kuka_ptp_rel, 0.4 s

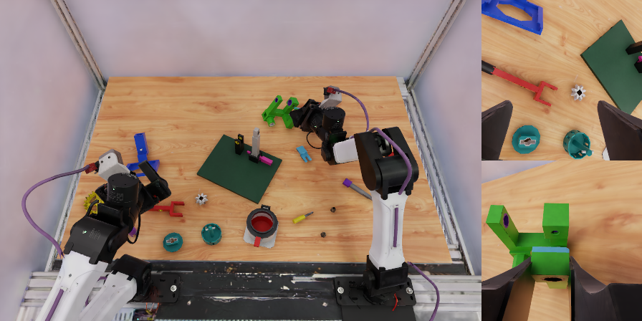R joints 12 127 65 49 -11 27, 550 -141 65, 90 38 -22, 23 -84 -49, 32. L joints -18 31 39 -45 -20 -41, 205 274 189, 82 8 -57, 34 -86 37, 88. Camera -172 22 954, 52 2 -86, 1 -100 -2

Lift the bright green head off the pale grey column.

R: PTP_REL {A1 -0.11, A2 0.03, A3 0.04, A4 0.18, A5 -0.23, A6 0.13}
R: GRIP(47.7)
